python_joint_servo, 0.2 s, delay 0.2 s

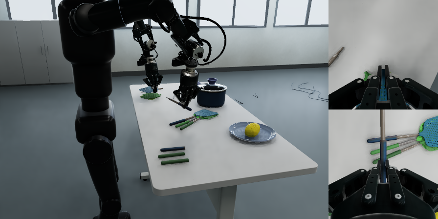R joints 99 -16 -44 69 -119 -3 41, 380 -129 114, -2 28 -96, 95 31 7, 12. L joints -93 34 65 -85 -86 -2 17, 317 308 59, 11 -27 -96, -92 -40 0, 8. Camera 69 -1220 509, 18 92 -35, 98 -19 0
right.servo_j([1.727, -0.285, -0.765, 1.212, -2.076, -0.060, 0.710])
right.gripper.move(0.012)
left.servo_j([-1.627, 0.601, 1.141, -1.492, -1.503, -0.040, 0.297])
left.gripper.move(0.008)

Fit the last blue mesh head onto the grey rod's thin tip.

right.gripper.move(0.000)
left.servo_j([-1.659, 0.633, 1.105, -1.608, -1.484, -0.118, 0.224])
left.gripper.move(0.000)
